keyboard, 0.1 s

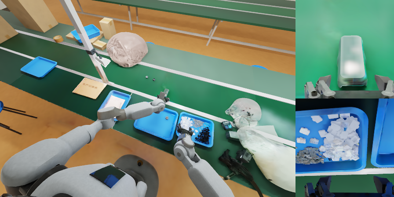R 259 790 237, 30 71 64, -90 0 43, 69. L 149 905 564, 29 67 68, 92 0 -39, 73. Camera 922, -1 86 51, 100 2 0

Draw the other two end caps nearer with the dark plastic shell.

L> x41
